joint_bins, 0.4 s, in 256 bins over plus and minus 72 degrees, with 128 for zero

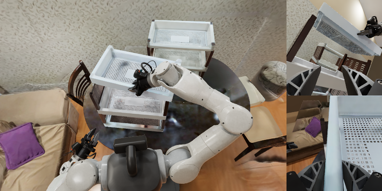R joints -116 41 142 -108 110 41 27, 400 -18 532, 29 69 -66, 92 -38 1, 22. L joints 161 -41 -112 -123 -81 -32 -50, 264 215 320, 74 -59 32, -67 -60 43, 37. Camera -152 -41 1256, 56 -4 -82, -10 -99 -2

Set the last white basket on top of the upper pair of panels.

119 132 129 132 114 116 145 0 128 128 128 128 128 128 128 123
